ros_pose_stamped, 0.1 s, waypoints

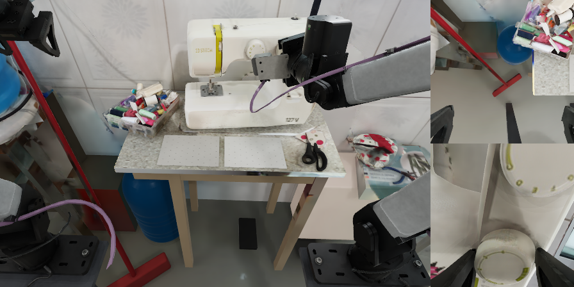R 415 -187 247, 98 9 -15, 12 27 96, 48. L 279 344 297, 45 0 -90, 0 -100 0, 90. Camera -189 -28 504, 73 2 -69, 3 -100 1
right_pose: {position: {x: 0.4147, y: -0.1874, z: 0.2471}, orientation: {x: 0.432, y: 0.622, z: 0.422, w: 0.498}}
right_gripper: {position: 0.0477}
left_pose: {position: {x: 0.2791, y: 0.3442, z: 0.2971}, orientation: {x: -0.974, y: 0.002, z: -0.229, w: 0.002}}
left_gripper: {position: 0.0896}

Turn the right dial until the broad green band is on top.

right_pose: {position: {x: 0.4148, y: -0.1861, z: 0.2493}, orientation: {x: 0.342, y: 0.673, z: 0.355, w: 0.551}}
right_gripper: {position: 0.0664}
